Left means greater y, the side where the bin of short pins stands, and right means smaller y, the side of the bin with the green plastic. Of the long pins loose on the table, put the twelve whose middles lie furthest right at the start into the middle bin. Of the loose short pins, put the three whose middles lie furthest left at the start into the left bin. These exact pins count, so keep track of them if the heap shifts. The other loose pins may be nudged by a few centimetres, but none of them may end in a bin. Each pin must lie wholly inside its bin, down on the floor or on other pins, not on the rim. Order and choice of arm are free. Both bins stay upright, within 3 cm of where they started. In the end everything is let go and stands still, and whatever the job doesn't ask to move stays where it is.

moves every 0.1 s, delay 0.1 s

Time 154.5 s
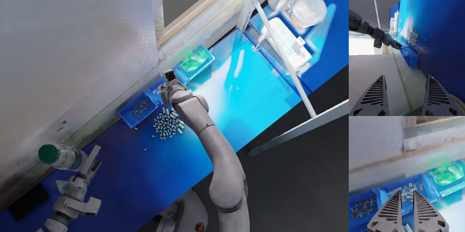C578 R497836358483586549594500533034e544739244 L434811283536538585487592464119e339739225

R513473470496523502500
R514486463496526502500e529507485
R516496462496526502500e527510485
R513515458495526503500
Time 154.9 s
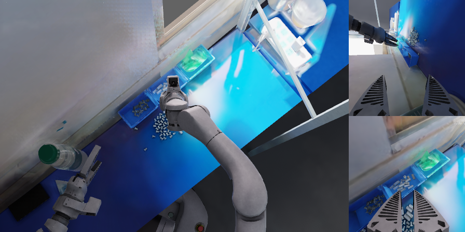C578 R504829342498588547600503498034e554737241 L434811283536538585487592464119e339739225

R511519463496527503500
R504526476496524503500
R501528490496520502500e485493510
R497516502498514501500e482491512
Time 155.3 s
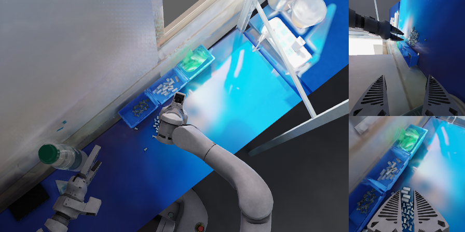C578 R508841329511592539593504464034e556740239 L434811283536538585487592464119e339739225

R495506508500509501500
R496502505501504501500
R499502500
Re499496501
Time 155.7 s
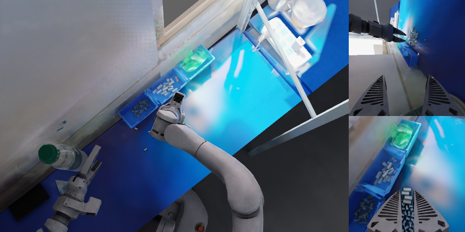C578 R507842331513591538591505458034e552739241 L434811283536538585487592464119e339739225

Re498496502
R499497502
R499498501
R499498501
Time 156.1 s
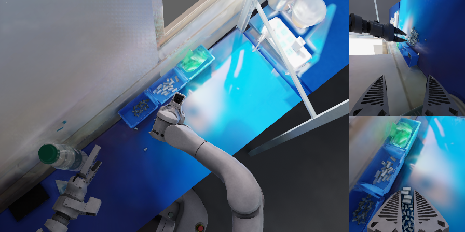C578 R507843331513592538590505458034e552738241 L434811283536538585487592464119e339739225

hold
hold
hold
hold
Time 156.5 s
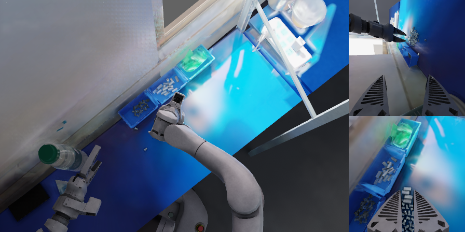C578 R507842331513592538590505458034e552738241 L434811283536538585487592464119e339739225

hold
R503503506502500502500
R506506511503500503500
R508506509503500502500
R504509504e501495500
R502510502e497494503
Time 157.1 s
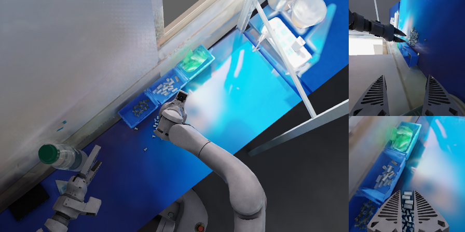C578 R509846334510591541590510458034e554738240 L434811283536538585487592464119e339739225

R500501505
R500503503
R500505501
R500507500
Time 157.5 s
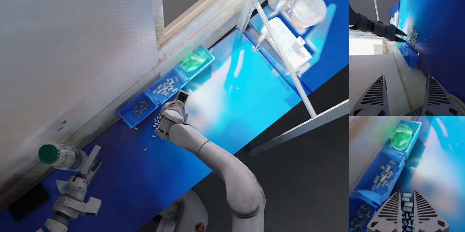C578 R509846336510590542590510458034e553738241 L434811283536538585487592464119e339739225

R499508499
R499508498
R499508498
R500506499e498498501
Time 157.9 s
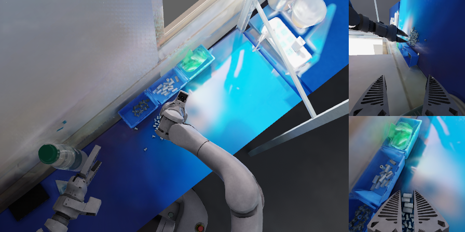C578 R509848336510590542590510457034e552738241 L434811283536538585487592464119e339739225

R500504499e498497501
R500500500
hold
hold
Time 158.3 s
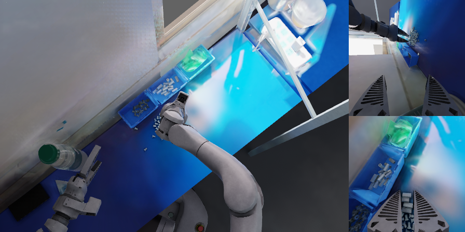C578 R509849335510590542590510458034e552738241 L434811283536538585487592464119e339739225

hold
hold
R500500500500500500483
R500499500500500500483
R500500500500500500493
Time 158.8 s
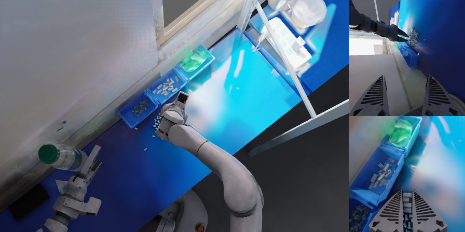C578 R509849335510590542590510458024e552738241 L434811283536538585487592464119e339739225

R500500500500500500494
R500500500500500500494
R500500500500500500494
R500488500500496500504
R500476500500493499500
R500459501501484498500
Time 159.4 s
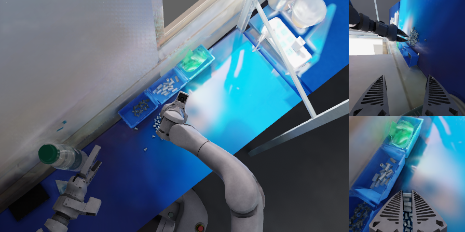C578 R509845335508591542592509462024e554733240 L434811283536538585487592464119e339739225

R499448502502477498500
R501443506503474497500
R500444507502473497500
R493452515502473497500
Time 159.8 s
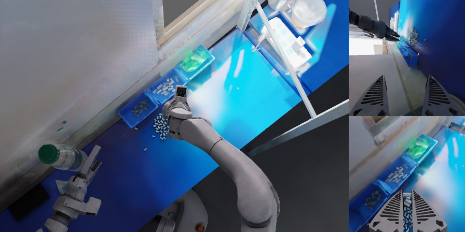C578 R506828337496590544599508492024e558723239 L434811283536538585487592464119e339739225

R488459524503474496500e482490510
R482491526502474496500e472511517
R481525523500474497500
R483548513499475497500
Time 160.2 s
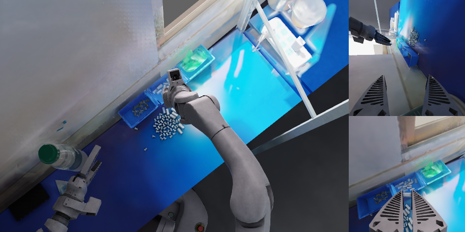C578 R499818351481588544593502536024e550721243 L434811283536538585487592464119e339739225

R487555507499476497500
R488551505500482498500
R488543505500489499500
R492532502500495500500
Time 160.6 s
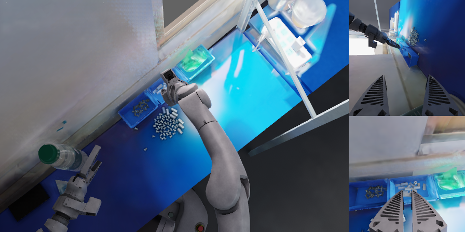C578 R495834354474589538582499558024e541731247 L434811283536538585487592464119e339739225

R494523501500498500500e489523500
R499513500e493515500
R500509495
R501504497
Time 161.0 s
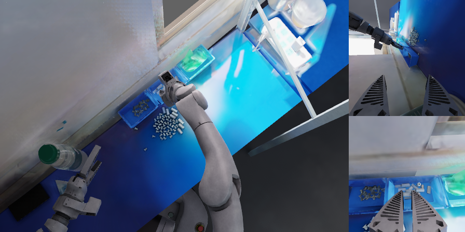C578 R492841355472588538580499561024e537738247 L434811283536538585487592464119e339739225

R502503498
R502503498
R502504498
R501503499
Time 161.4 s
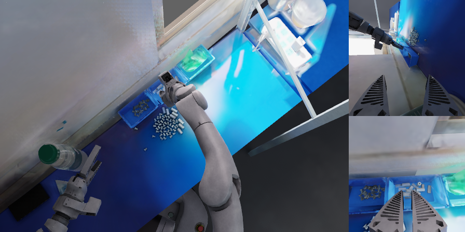C578 R493842355472588538580499560024e537738247 L434811283536538585487592464119e339739225

hold
hold
hold
hold
R501496499500500500514
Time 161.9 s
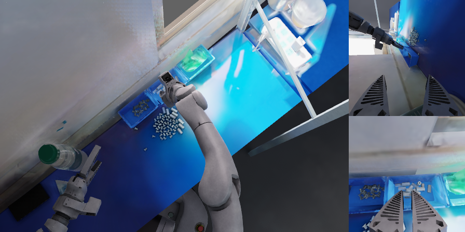C578 R493842355473589537580499560024e537738247 L434811283536538585487592464119e339739225

R501491498500500500510
R505475496500507500505
R507461493500514501500
R512467487501518501500
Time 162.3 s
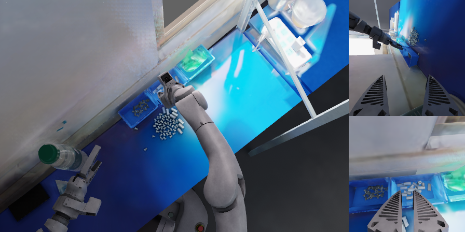C578 R493837353474589538583500555033e540735246 L434811283536538585487592464119e339739225

R513480484500517500500
R513486480499519501500
R510487483500516501500e523505489
R513495475500522501500e529514483
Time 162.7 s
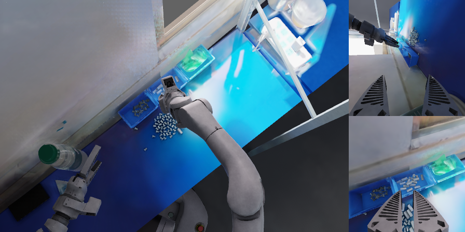C578 R497828346485588544595501532033e552732242 L434811283536538585487592464119e339739225

R515506461499531502500
R514518458499535503500
R512527463500535503500
R503532479499531503500e490492507
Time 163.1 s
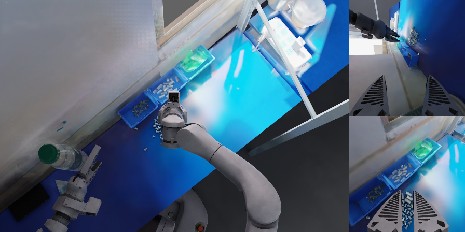C578 R504831331503588547599502490033e560738237 L434811283536538585487592464119e339739225

R498527498500527502500e473488519
R495512512502518500500
R494508509502511500500
R497506502500506500500
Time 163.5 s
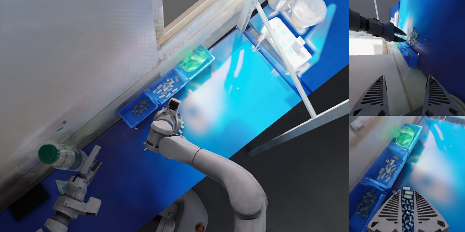C578 R504841328515588544591505459033e554737241 L434811283536538585487592464119e339739225

R500504498e496495503
R502501498e499494501
R502498501
R502499500
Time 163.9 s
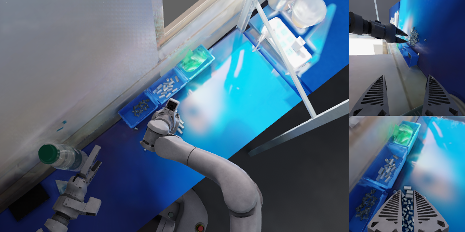C578 R503843328517589543590504456033e551737242 L434811283536538585487592464119e339739225

R502499500
R502499500
hold
hold
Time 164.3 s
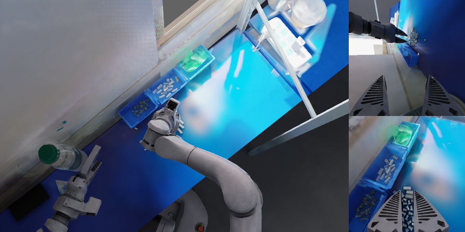C578 R504842328517589543590504456033e551736242 L434811283536538585487592464119e339739225

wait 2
R503502507500499500500
R506503513500498500500
R505503511500497500500
R503506506e496492503
R502509504e495492503
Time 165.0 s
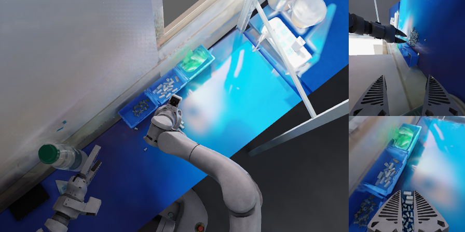C578 R506844332516589544590505457033e550736242 L434811283536538585487592464119e339739225

R499501505
R499503503
R501505502
R501507501
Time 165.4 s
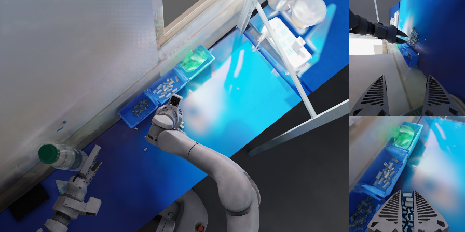C578 R506845333516588544591505458033e549734243 L434811283536538585487592464119e339739225

R500508499
R499508499
R499507500e496499502
R499505500e497498501
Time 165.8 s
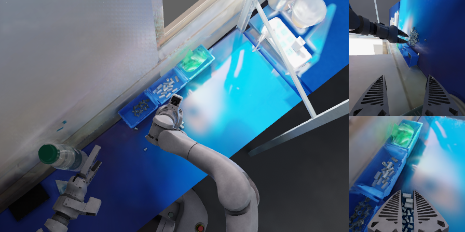C578 R506848333516589544591505458033e549735243 L434811283536538585487592464119e339739225

hold
hold
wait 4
R500499501500500500485
R500500500500500500485
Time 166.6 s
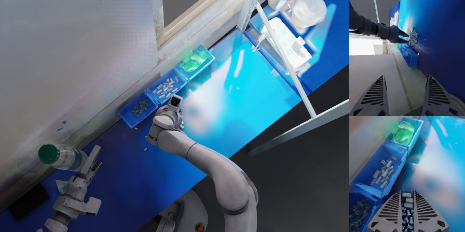C578 R506849333516589544591505458028e548735244 L434811283536538585487592464119e339739225

R500500499500500500494
R500500499500500500494
R500500500500500500494
R500487501500496500504
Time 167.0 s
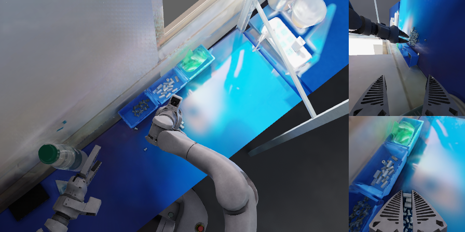C578 R506849333516589544591505458024e549734243 L434811283536538585487592464119e339739225

R500474501500491500500
R500458506502480499500
R501448511503472498500
R504448517502470498500
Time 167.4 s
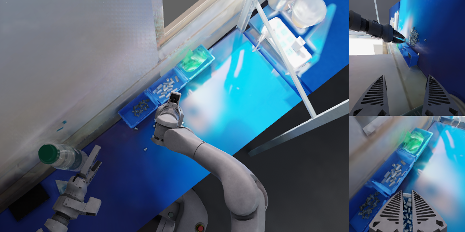C578 R504834337504588548598505483024e553725241 L434811283536538585487592464119e339739225

R503451523502469498500
R503469533502470497500e494495503
R500487539502470497500e480513512
R496525526500470498500
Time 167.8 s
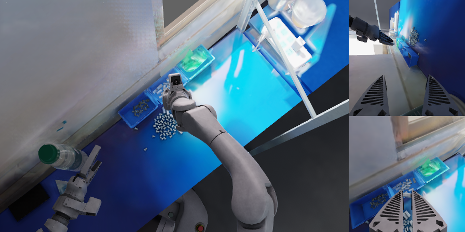C578 R502818353483585550596502529024e552719241 L434811283536538585487592464119e339739225

R492548516500470498500
R491556507499478499500
R488550506500486500500
R491538503500492500500
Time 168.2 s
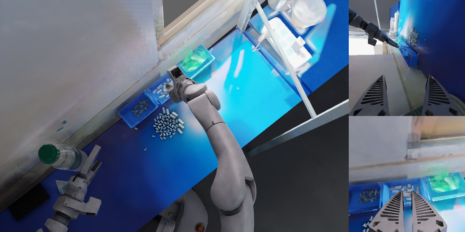C578 R499835360470585543581499558024e544731245 L434811283536538585487592464119e339739225

R493527500499496500500
R497516499
R498509498
R500505498
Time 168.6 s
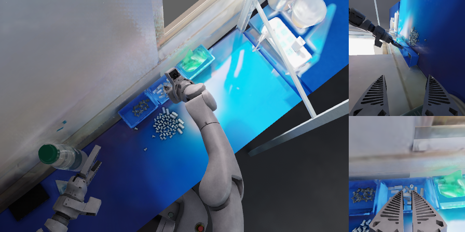C578 R497841361468585542579500561024e539738246 L434811283536538585487592464119e339739225

R501504498
R501504498
R500503498
R500502499
